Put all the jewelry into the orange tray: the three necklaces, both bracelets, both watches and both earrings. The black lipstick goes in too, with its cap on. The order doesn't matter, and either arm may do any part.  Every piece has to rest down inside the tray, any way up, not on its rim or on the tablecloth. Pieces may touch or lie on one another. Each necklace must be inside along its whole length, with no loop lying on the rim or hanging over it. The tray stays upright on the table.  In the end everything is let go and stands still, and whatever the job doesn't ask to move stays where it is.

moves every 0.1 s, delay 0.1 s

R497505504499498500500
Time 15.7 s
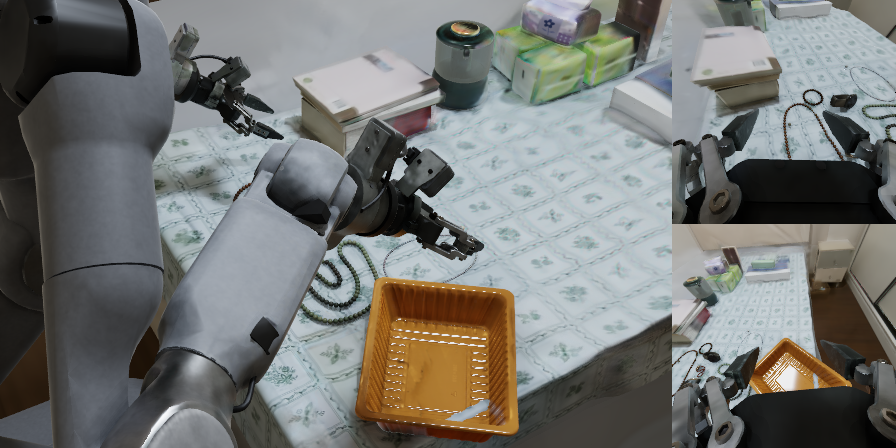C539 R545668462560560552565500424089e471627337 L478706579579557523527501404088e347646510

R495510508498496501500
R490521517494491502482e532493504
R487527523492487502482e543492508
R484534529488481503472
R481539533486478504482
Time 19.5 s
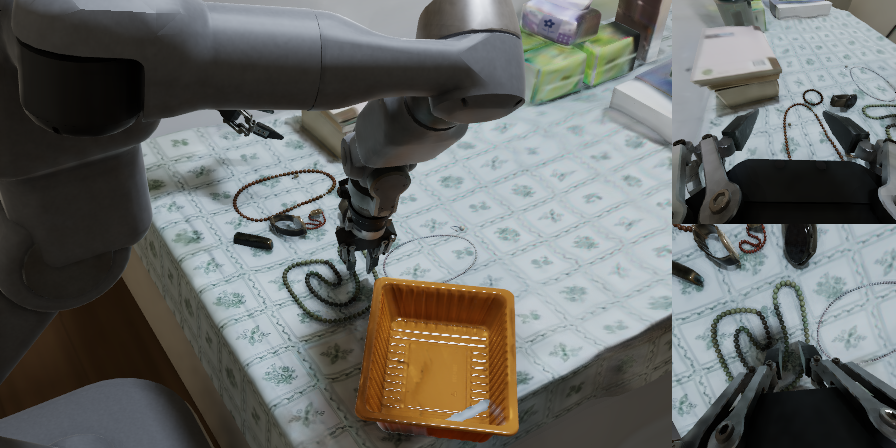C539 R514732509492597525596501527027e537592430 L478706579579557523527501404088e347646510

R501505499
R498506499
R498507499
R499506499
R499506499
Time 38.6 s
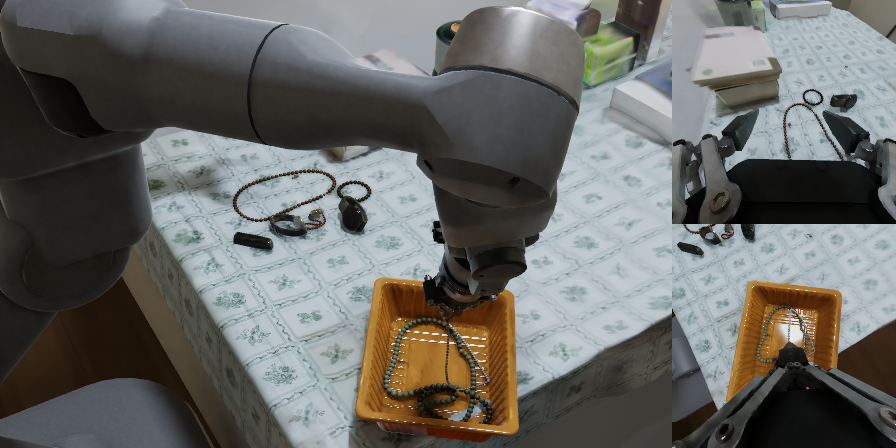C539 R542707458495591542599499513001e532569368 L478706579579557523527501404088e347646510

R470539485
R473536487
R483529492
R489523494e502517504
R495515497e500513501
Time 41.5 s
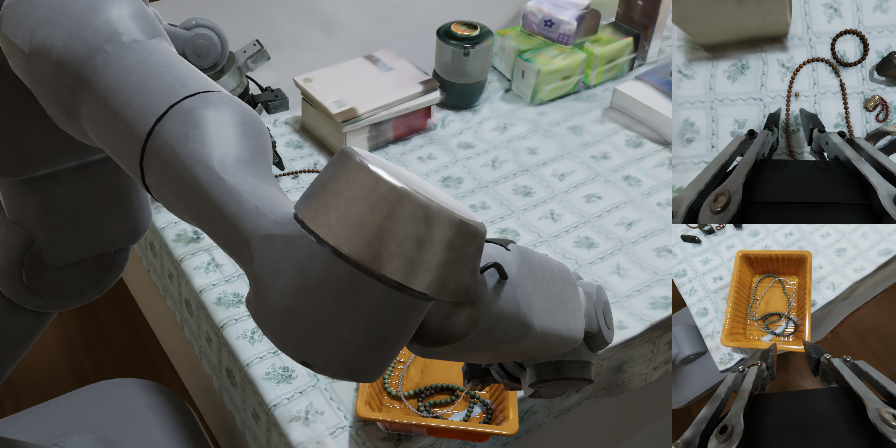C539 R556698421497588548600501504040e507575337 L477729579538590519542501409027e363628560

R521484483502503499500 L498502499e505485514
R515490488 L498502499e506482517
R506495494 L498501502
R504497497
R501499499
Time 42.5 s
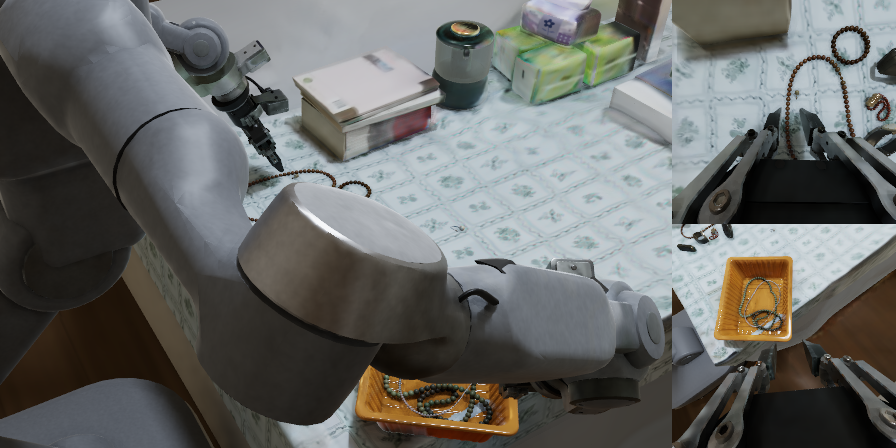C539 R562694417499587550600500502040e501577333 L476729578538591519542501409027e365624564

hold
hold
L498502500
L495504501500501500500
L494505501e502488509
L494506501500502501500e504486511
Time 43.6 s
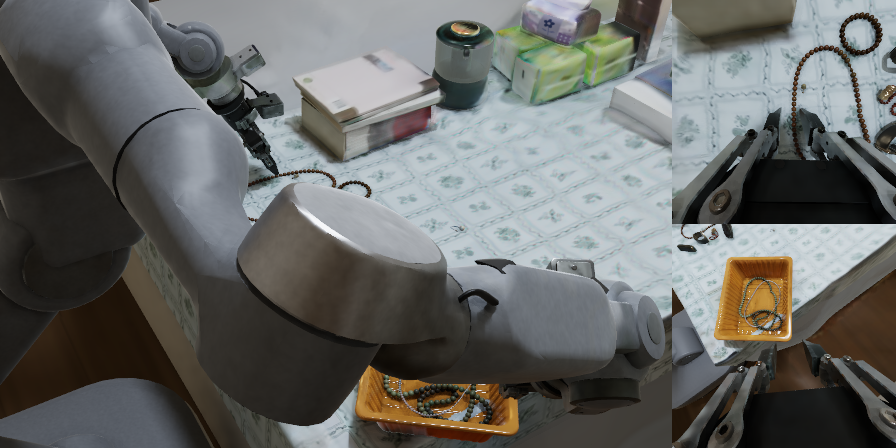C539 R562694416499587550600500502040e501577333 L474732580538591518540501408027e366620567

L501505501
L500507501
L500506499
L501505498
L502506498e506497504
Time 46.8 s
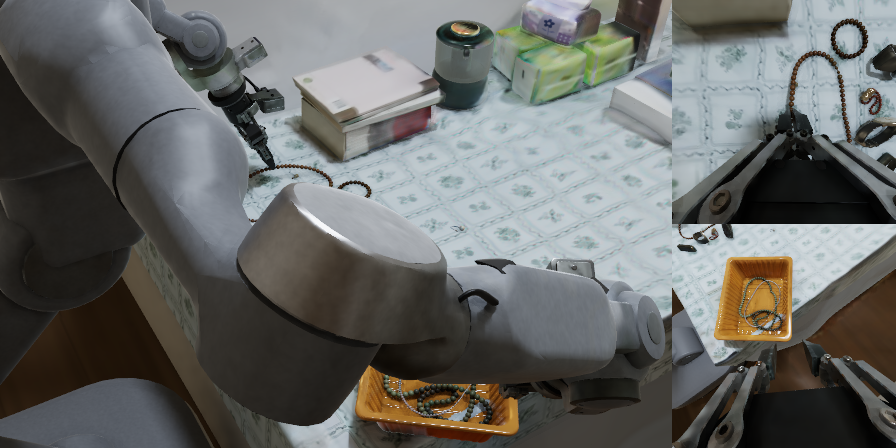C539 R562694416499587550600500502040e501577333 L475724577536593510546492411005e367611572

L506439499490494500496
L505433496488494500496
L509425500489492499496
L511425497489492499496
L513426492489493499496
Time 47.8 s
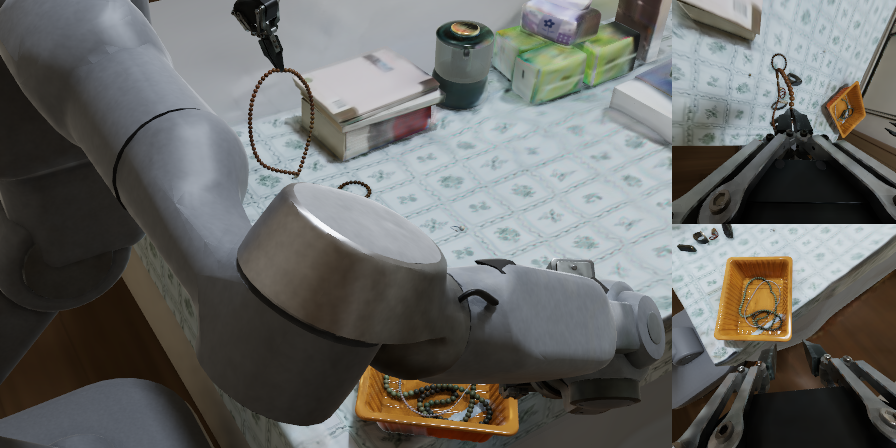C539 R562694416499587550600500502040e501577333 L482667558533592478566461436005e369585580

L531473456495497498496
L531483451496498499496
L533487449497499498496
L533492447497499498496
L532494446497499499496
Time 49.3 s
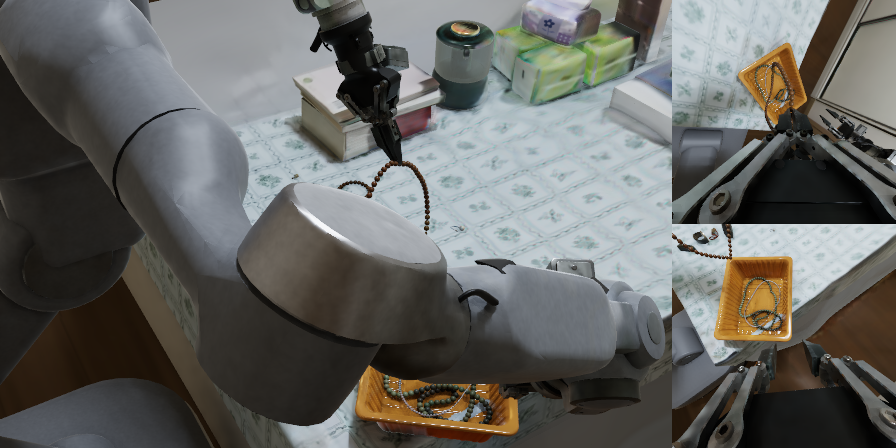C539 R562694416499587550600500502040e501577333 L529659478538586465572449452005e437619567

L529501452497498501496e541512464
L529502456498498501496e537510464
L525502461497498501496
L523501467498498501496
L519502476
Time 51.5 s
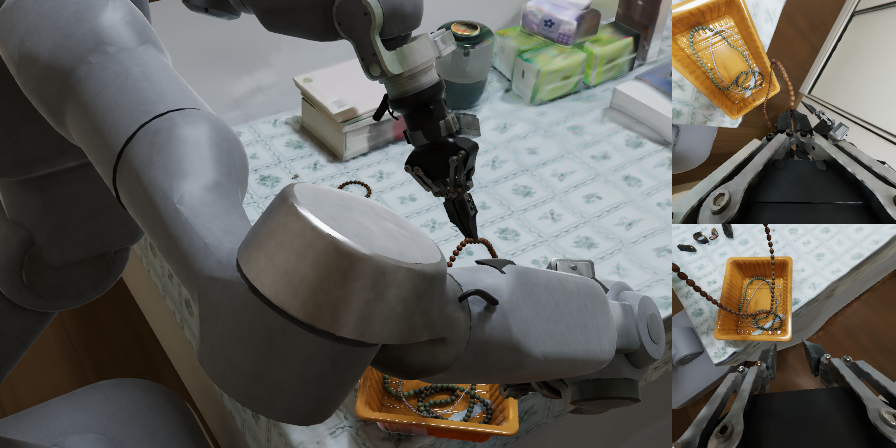C539 R562694416499587550600500502040e501577333 L547666448538584462574447457005e460623545

L498550501501500503496
L498553504502500503496
L494553505502500504496
L492551511502500504496e485521494
L489550515502500504496e482521496
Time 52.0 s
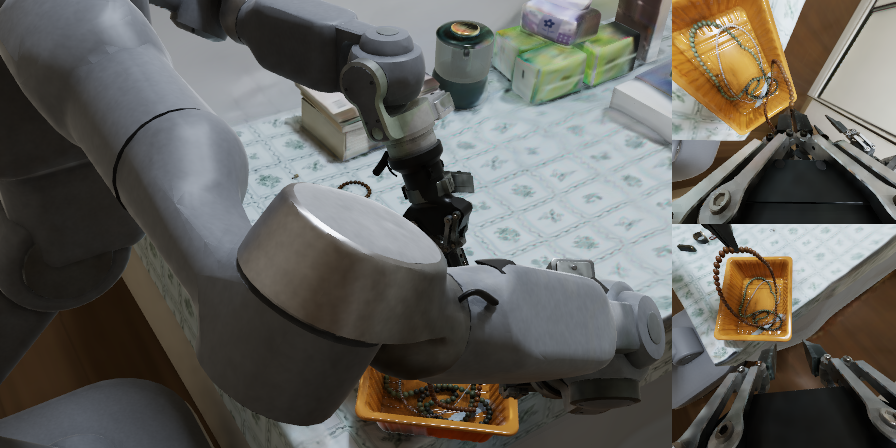C539 R562694416499587550600500502040e501577333 L546688450534587464575452456005e456630543

L486547521501499505496
L485544527502499505496
L483545529503499505496
L482545527503500504496
L485541522502500504496
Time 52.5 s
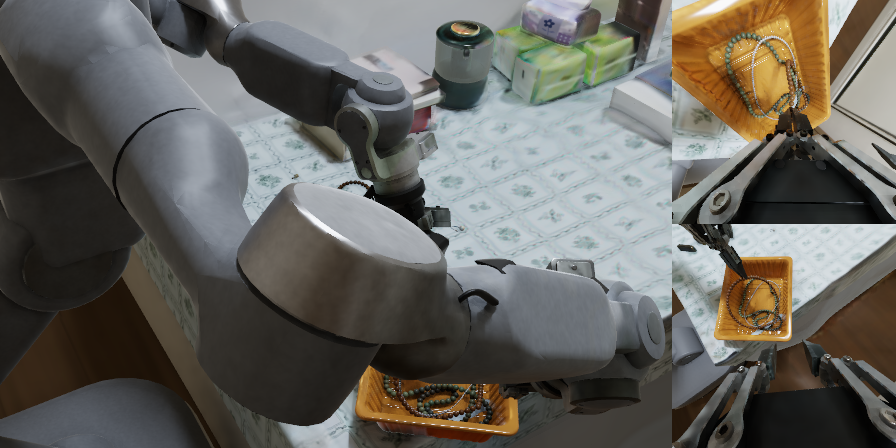C539 R562694416499587550600500502040e501577333 L539713462528590467579459454005e447637544

L487539519502500504496
L492530512
L494525508
L496516503
L497510502
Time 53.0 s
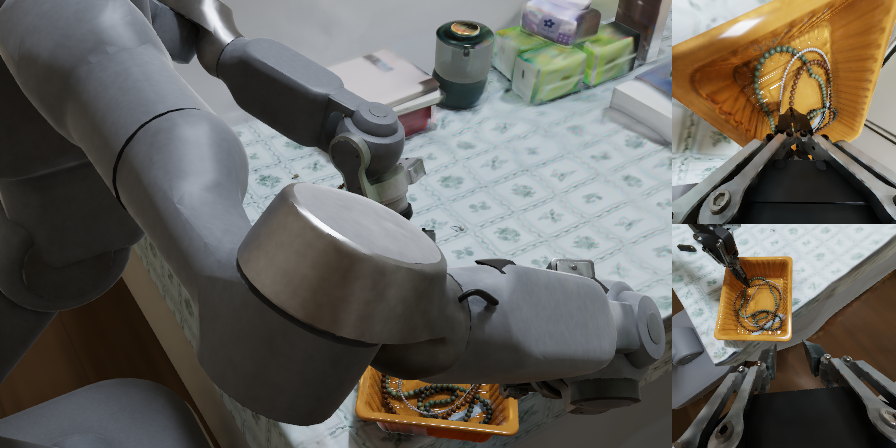C539 R562694416499587550600500502040e501577333 L535726467525592469580462454005e444639544

L499504500500500500522
L499502500500500500522
L499501499500500501518
L499501499500500501507
hold
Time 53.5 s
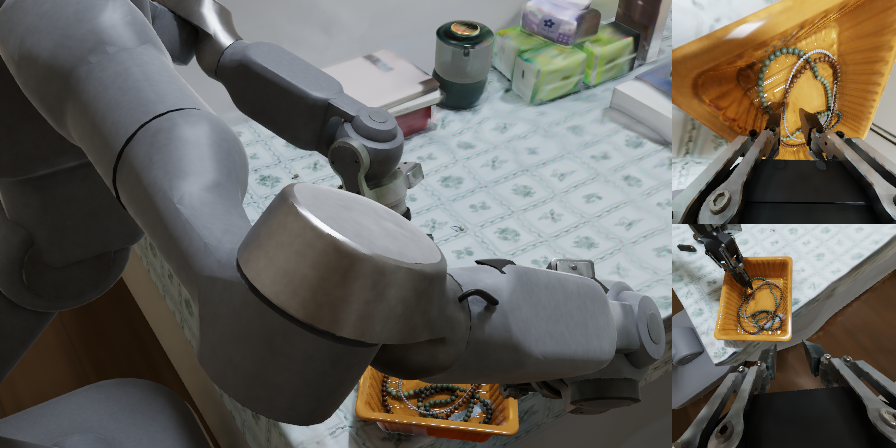C539 R562694416499587550600500502040e501577333 L535727468524592469581463454025e443639544

hold
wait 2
L498496505501501500500
L497491510
L495481523503502499500
L494473532504502498500
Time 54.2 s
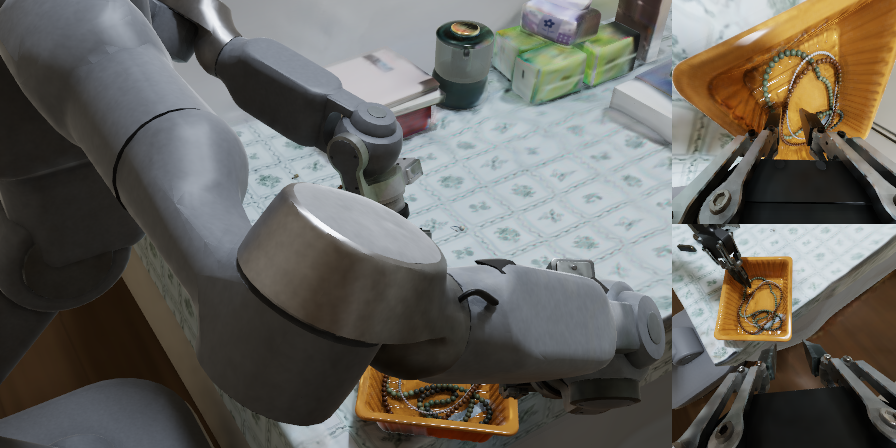C539 R562694416499587550600500502040e501577333 L532725472523593471580465451026e442637548

L492469545507504497500
L490468552508505497500
L489474560510506496500
L487482563512507496500e471486528
L483491566513508496500e468489524
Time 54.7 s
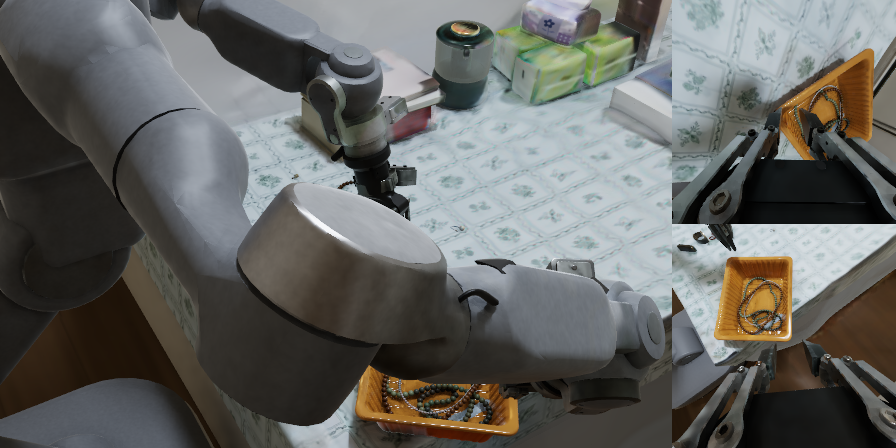C539 R562694416499587550600500502040e501577333 L525714500525596485573472438026e432628563

L483495564512507496500
L484496568513507496500
L484497567514508497500
L481500566514508497500e466487516
L481500566514508497500e464489514
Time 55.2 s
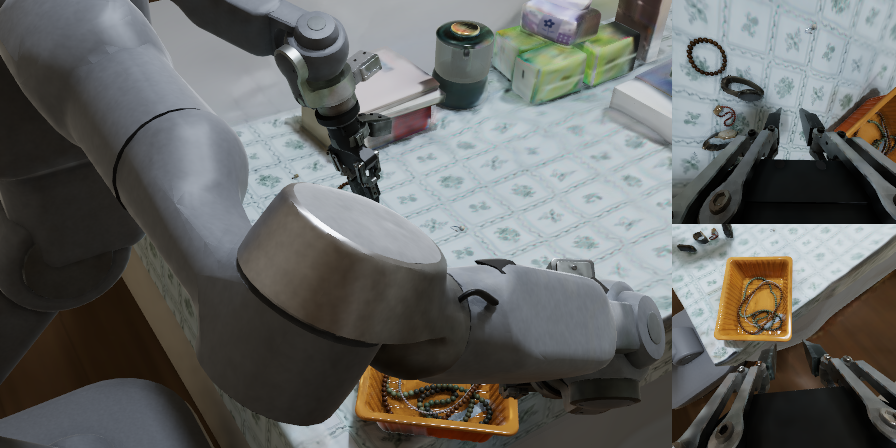C539 R562694416499587550600500502040e501577333 L517713535530595505561485422026e417620574

L481506561512506498500
L486508559511506497500
L484521552509505498500
L482531549508504500500
L484534538506503501500
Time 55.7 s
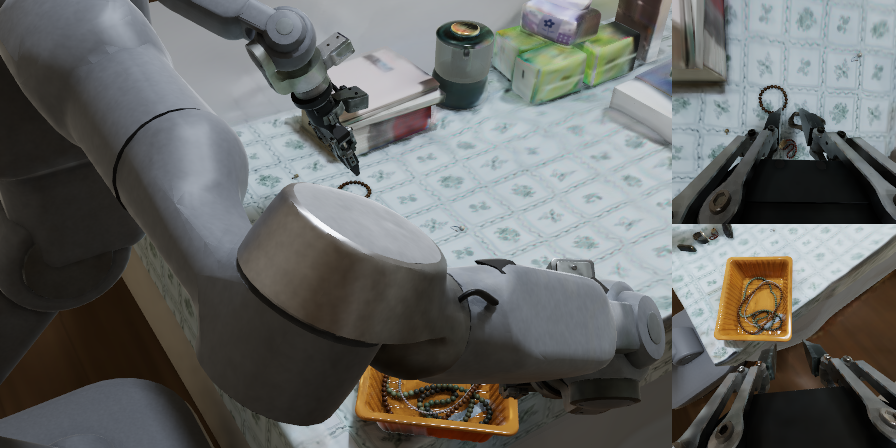C539 R562694416499587550600500502040e501577333 L510720563536591519551497414026e404616578

L486531532504501501500
L490522522503500500500
L492515516
L496508507
L497504504
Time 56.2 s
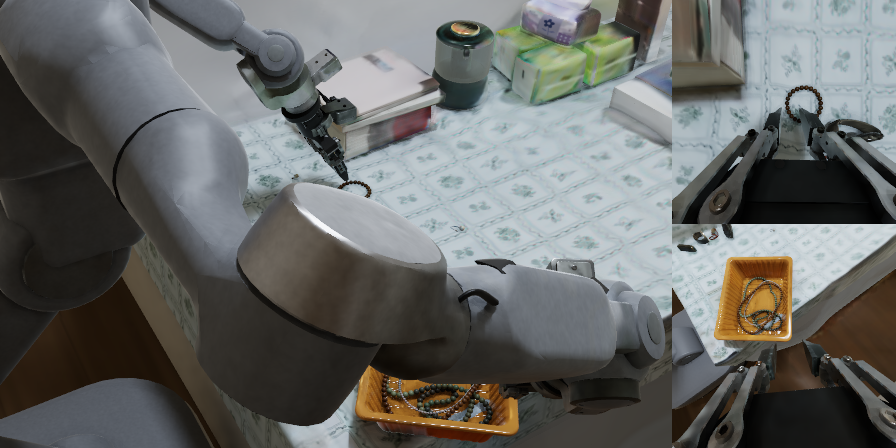C539 R562694416499587550600500502040e501577333 L506729572536591522550501414026e402616577

L499501502
hold
L498501501
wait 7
L502505501
L504511502
L505515503
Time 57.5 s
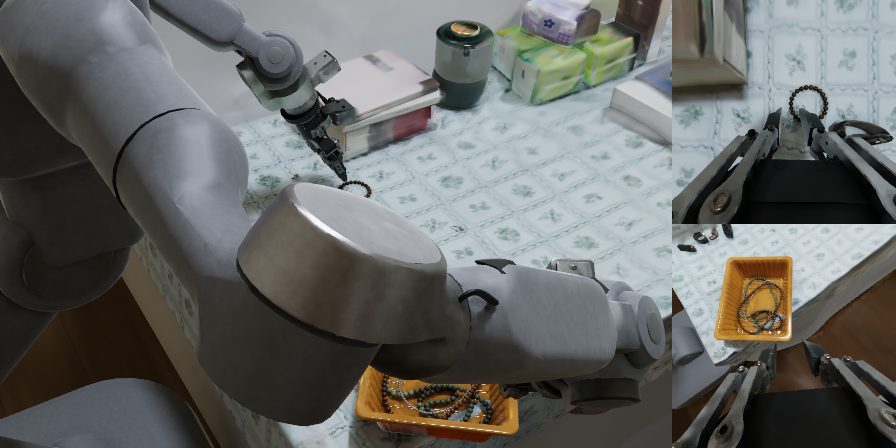C539 R562694416499587550600500502040e501577333 L506731573536590522550501414026e403617577

L505515503500499500500
L503510503
L501506501
L500503500500500501474
L499502499500500501474
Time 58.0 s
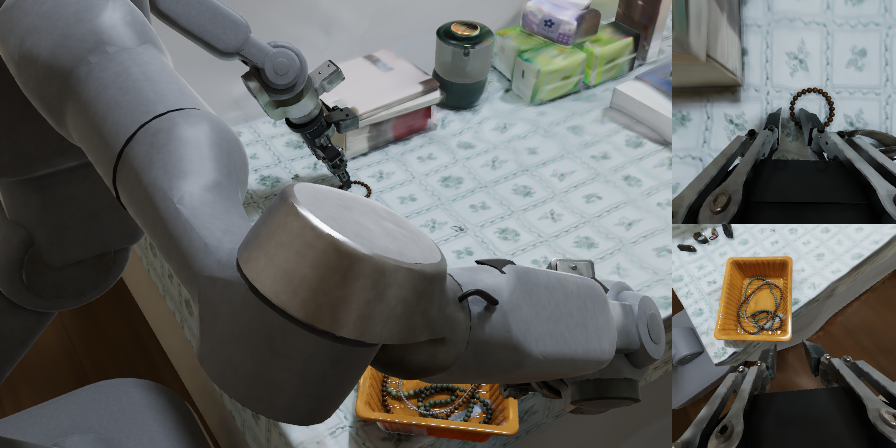C539 R562694416499587550600500502040e501577333 L508735574536590522551501414018e405619576

L499502501500499501483
L500501500500499500494
L500501500500500500494
L500501500500500500494
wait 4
L499494500
L499487500
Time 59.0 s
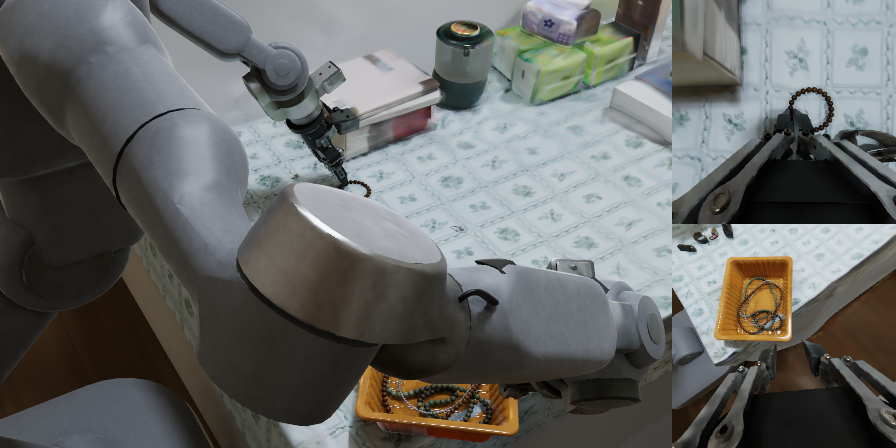C539 R562694416499587550600500502040e501577333 L508735574536591523551501414007e405619576

L502472499500502499494
L506458498499503498494
L511452488499504497494
L515450478499504496494
L519462459498506496494
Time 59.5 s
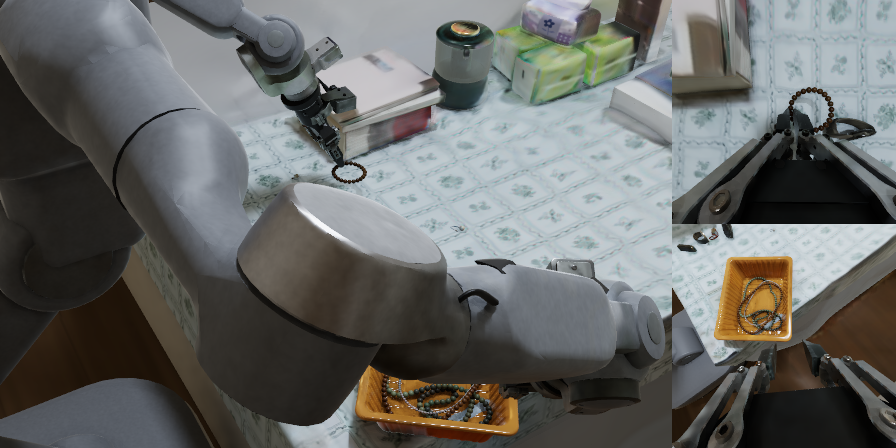C539 R562694416499587550600500502040e501577333 L506722571536591521548501412007e402614579

L521472451498507496494
L522484437497508497494
L523490431497508497494
L523495428497509497494
L519498429498509497494
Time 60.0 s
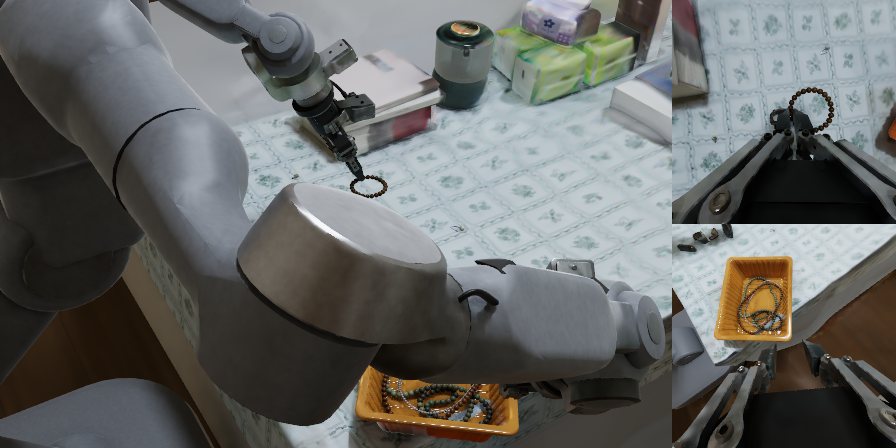C539 R562694416499587550600500502040e501577333 L517713541542590512535496407007e411618576

L517499430498508498494
L517499429497508498494
L518498429497508498494
L517499432498508498494
L518500432498508498494e530523470
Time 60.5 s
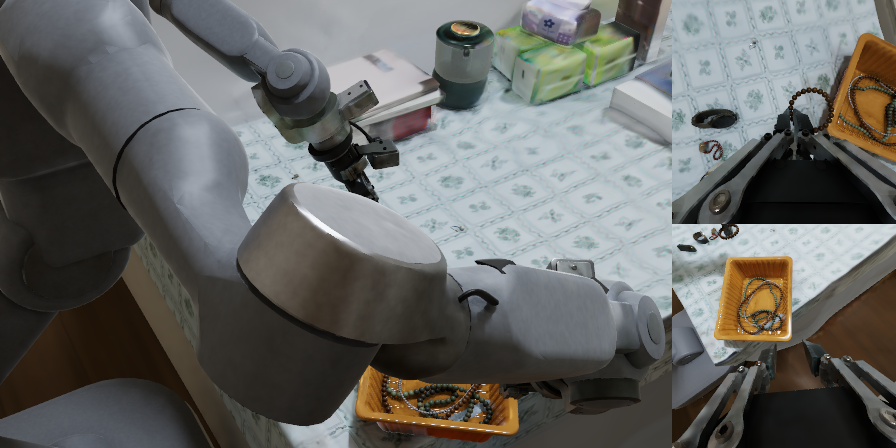C539 R562694416499587550600500502040e501577333 L526713506547588503521492403007e427627566

L517501433498508498494e529522468
L518500434497507498494
L520498438498507497494
L514510447499506498494
L511519455499506499494
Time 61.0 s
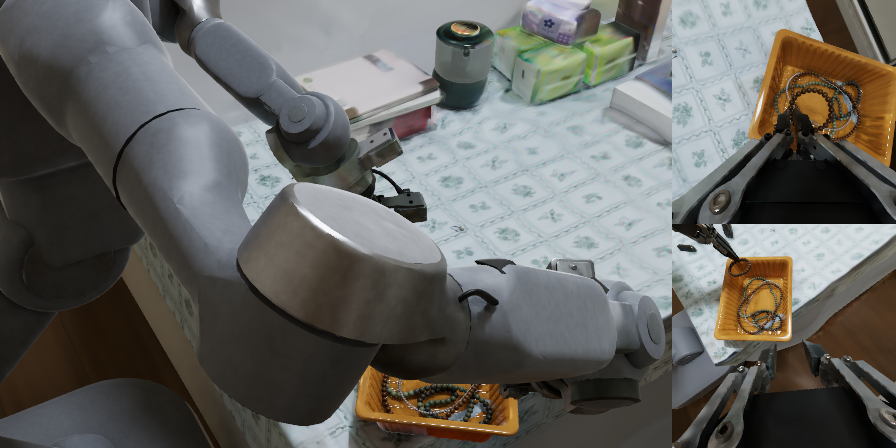C539 R562694416499587550600500502040e501577333 L535714473550586493507488401007e440635551

L507528472499505500494
L505531483499504499494
L502531496
L499528499
L500517501
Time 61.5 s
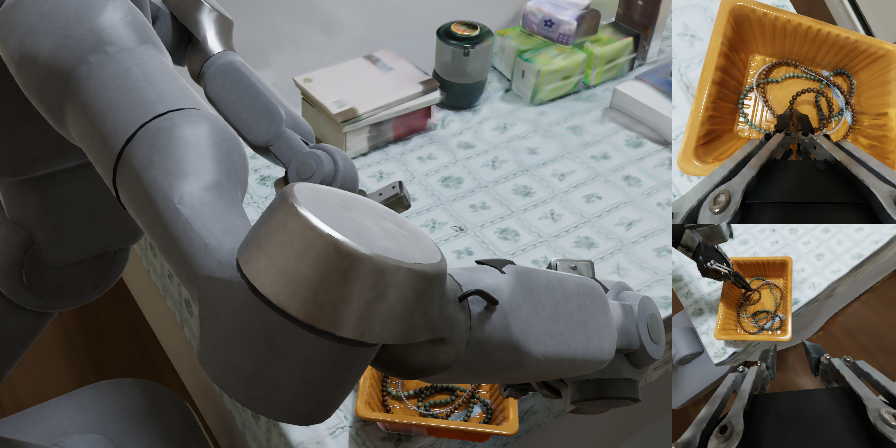C539 R562694416499587550600500502040e501577333 L538728465550586489501486401007e445639543

L500509500
L502501499500501500518
L501499498500501500518
L502498499500500499515
L502498499500500499506
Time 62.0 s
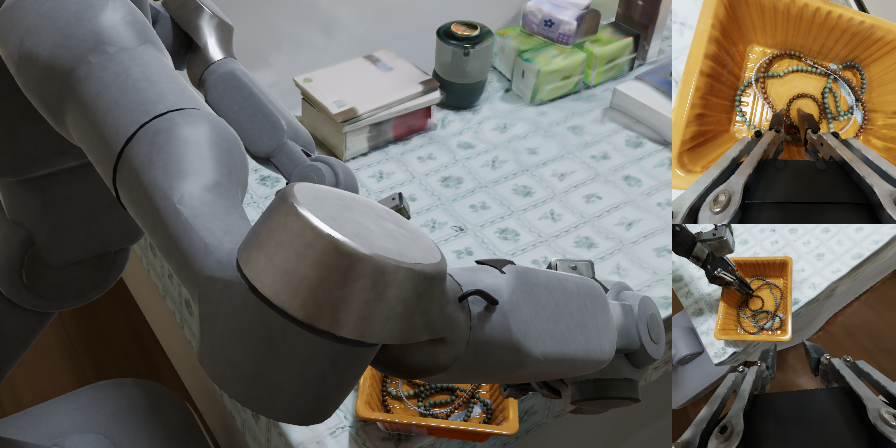C539 R562694416499587550600500502040e501577333 L537730465550586489501487401023e445640542

hold
hold
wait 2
L498495505
L495490510
L490481523500499501500
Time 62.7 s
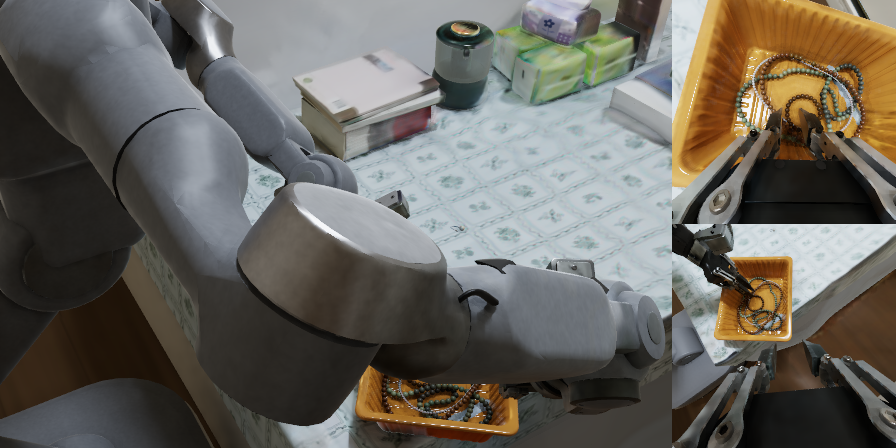C539 R562694416499587550600500502040e501577333 L536729467550586489501487401024e443638546

L487471531
L485463543501498500500
L481462550
L478470556501498500500
L476478560501497500500
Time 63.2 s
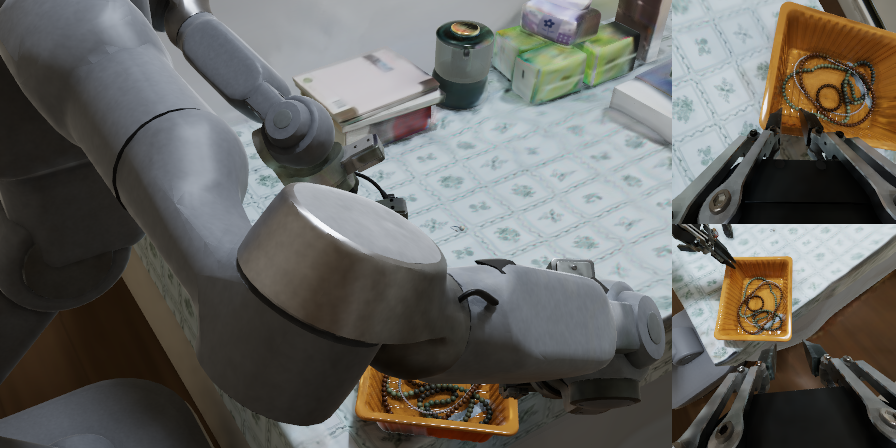C539 R562694416499587550600500502040e501577333 L526717486548587492503489401024e432631560

L474486561502497500500
L473492564502497500500
L473495565502497501500
L471496567503497501500
L472496566503497501500
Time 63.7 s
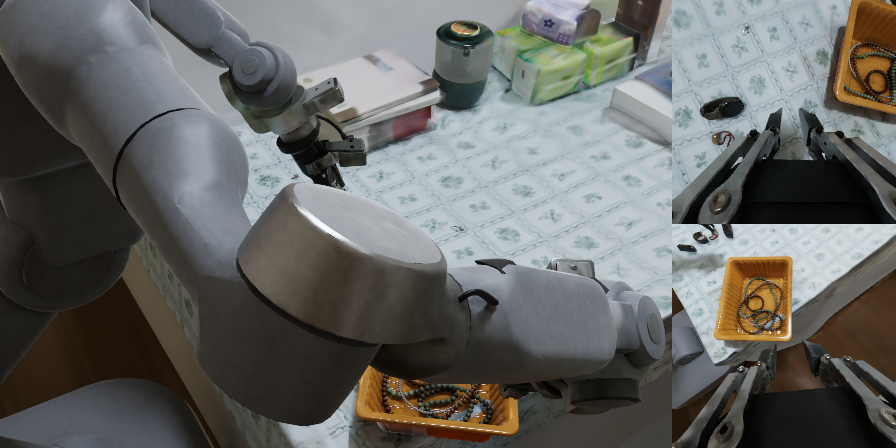C539 R562694416499587550600500502040e501577333 L510713521546589498508494401024e408616576

L469498566502497502500
L469500566503497502500
L468501568503497502500
L469506564503497502500
L471512565503497502500
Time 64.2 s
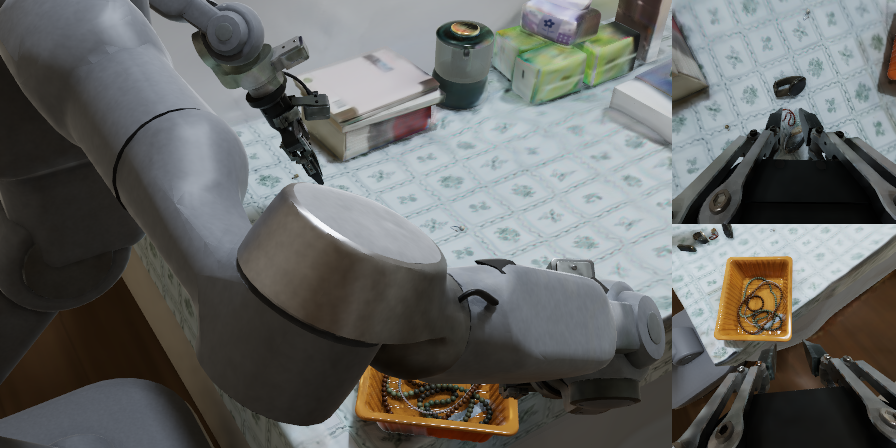C539 R562694416499587550600500502040e501577333 L496713550544590503511497401024e390604582

L474522555502497501500
L475528554503497501500
L477533541502498502500
L481532535501498502500
L487524523
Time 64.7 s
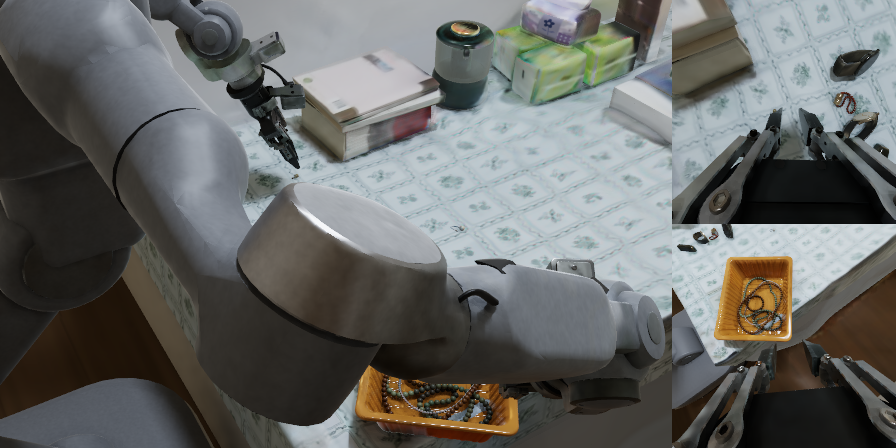C539 R562694416499587550600500502040e501577333 L484726575543590507514501401024e382600581

L491516516
L496508507
L498503503
hold
hold
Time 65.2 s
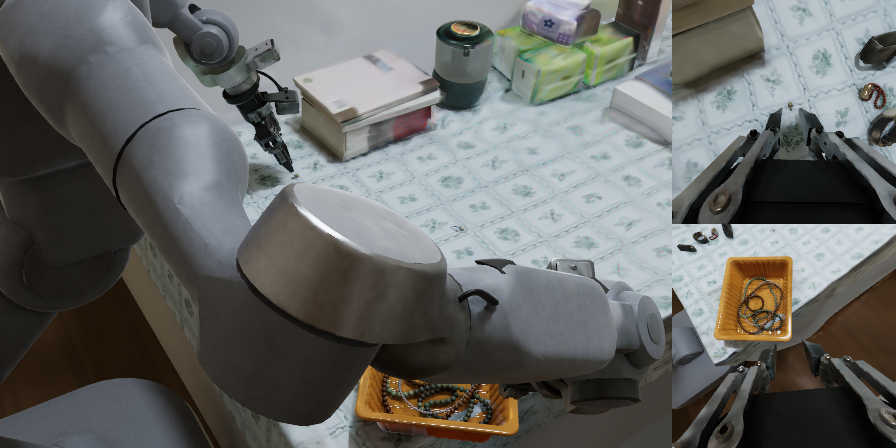C539 R562694416499587550600500502040e501577333 L482729579542590507515501401024e383602581

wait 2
L502507501500498500500
L505512502500496500500
L506514501500497500500
L506513503501498500500
L504509503
L502505502
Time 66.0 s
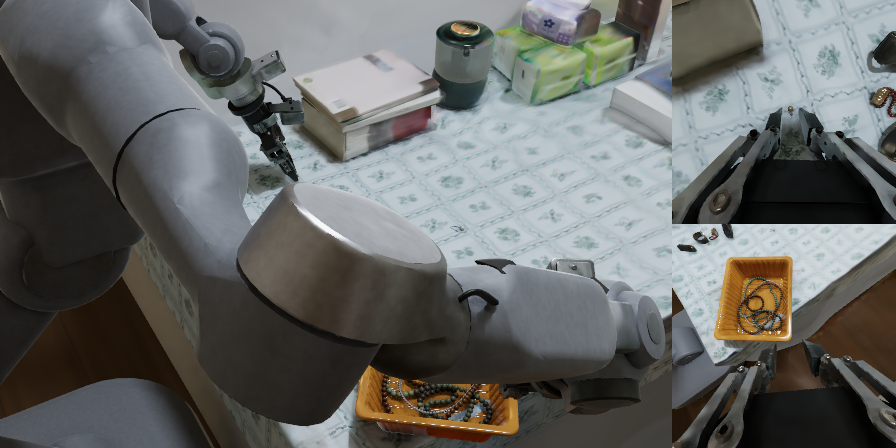C539 R562694416499587550600500502040e501577333 L484735579542590510519502402024e386605581

L500500500
L500500500
L499495500
L499495500
L501496501
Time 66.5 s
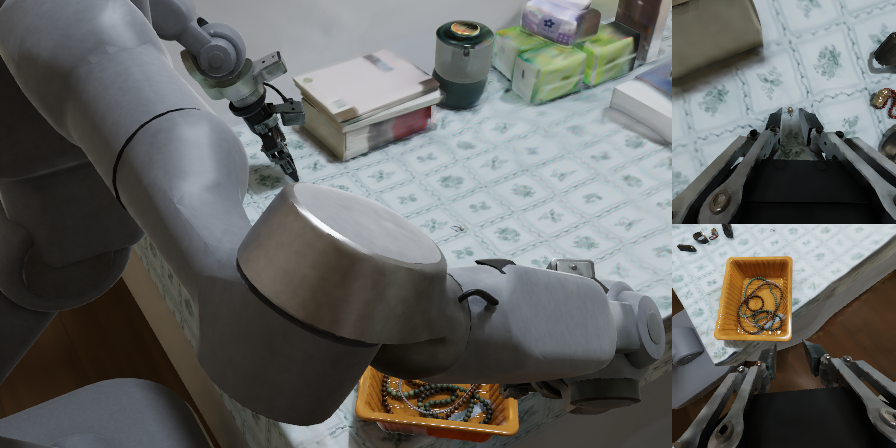C539 R562694416499587550600500502040e501577333 L484734579541591510519502402024e386605581

L501498501
L501498501
L501499501
L501500501
L501501501
L501501501500500499476
L501501500500500500476
L500501500500500500485
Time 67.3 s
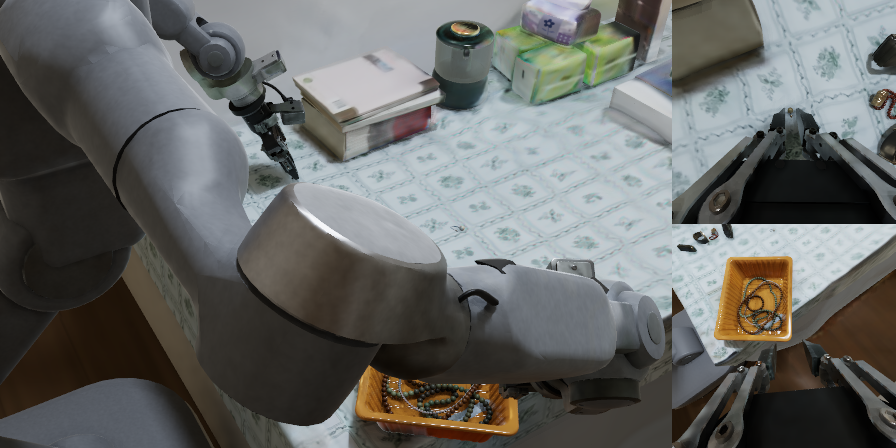C539 R562694416499587550600500502040e501577333 L484735579542590510519502402007e386605581

L500500501500500500495
L500500501500500500495
L500500501500500500495
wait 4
L502496496
L505492492
L512481480
L519471472499500498495
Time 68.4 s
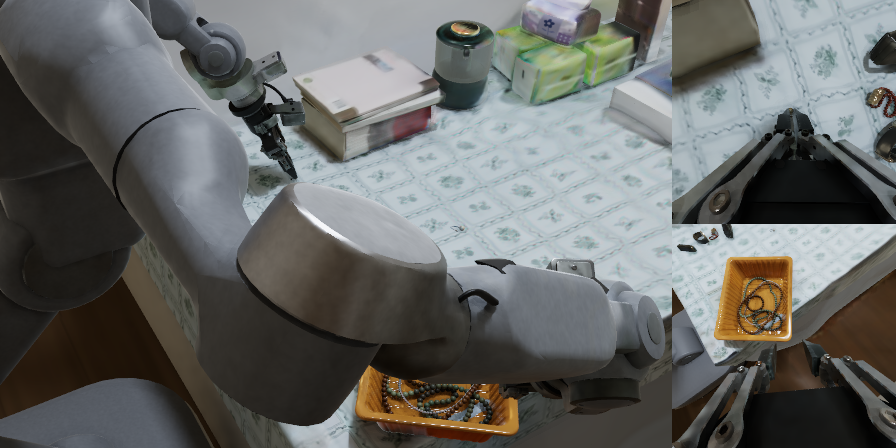C539 R562694416499587550600500502040e501577333 L484733576540591510519503402007e387605581

L527460460498501497495
L529456455498501498495
L534459447498501497495
L537464443497501496495
L536476439497502497495
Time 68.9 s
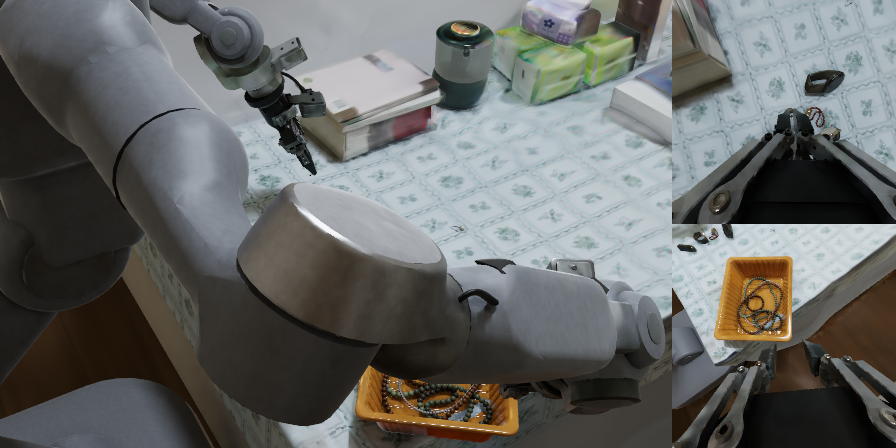C539 R562694416499587550600500502040e501577333 L497717554542591508520499402007e393607581

L537482440497501497495
L537490436496501497495
L537494437497501497495
L536497437497500497495
L536497439497500497495
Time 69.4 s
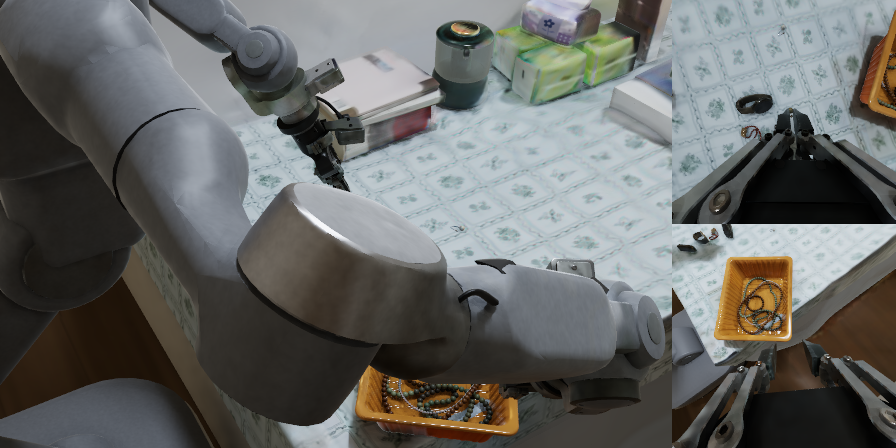C539 R562694416499587550600500502040e501577333 L515713523545589503518494402007e412618575

L535498440496500498495
L535497440496499498495
L534501444497499498495
L532505445497500498495
L529514453
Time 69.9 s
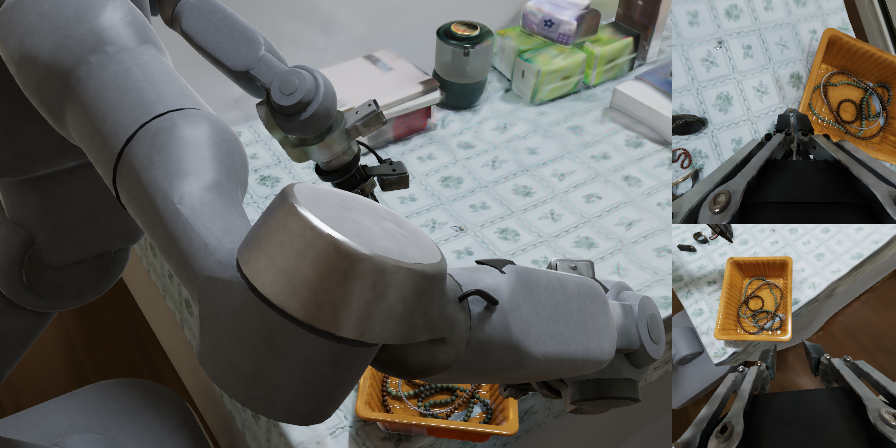C539 R562694416499587550600500502040e501577333 L531714492548588498517488402007e433631560

L526521458498499498495e524524461
L520529466e516522464
L515533471
L514525481
L507522485
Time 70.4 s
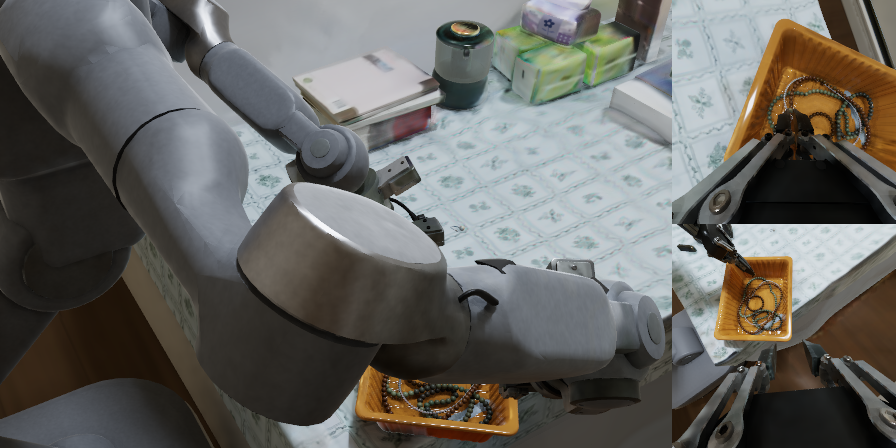C539 R562694416499587550600500502040e501577333 L542725475550587496518485403007e443639545

L503515493
L501508495
L501503499500500500520
L500501498499500500520
L499501499499500500516
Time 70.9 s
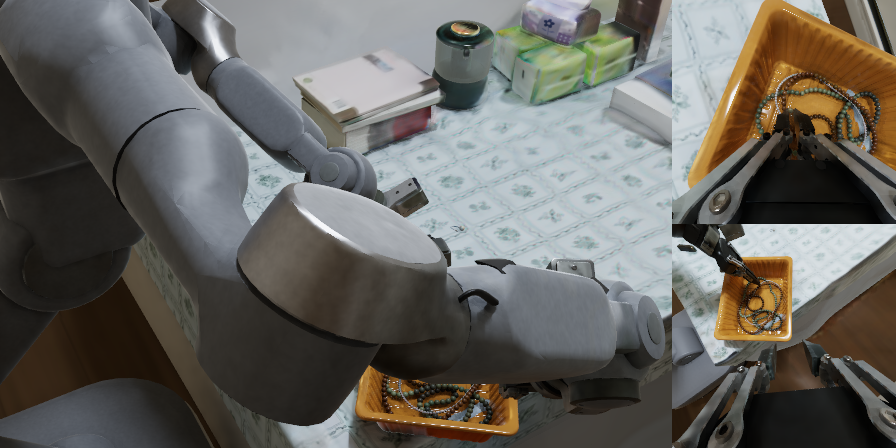C539 R562694416499587550600500502040e501577333 L543729473549587496518486403020e445641540

L499501500500500500505
hold
hold
hold
hold
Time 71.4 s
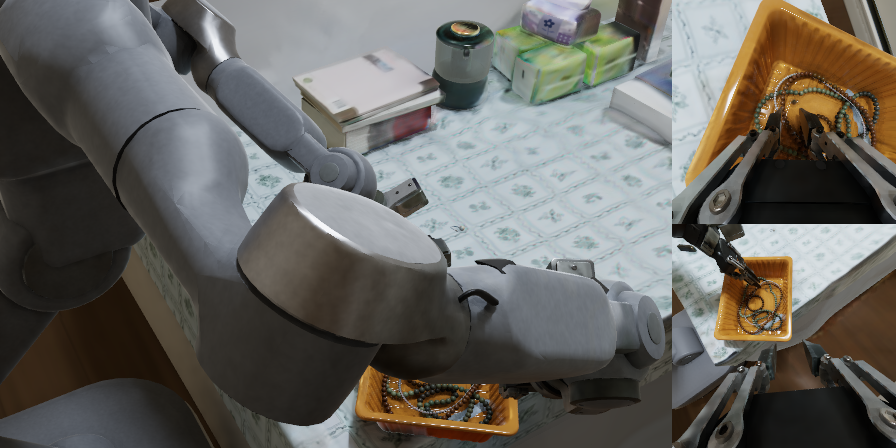C539 R562694416499587550600500502040e501577333 L543729473550587496518485403025e445641541

L500494502
L500487503
L504474509501501500500
L508464515
L514460530501500499500
L515464540502501500500
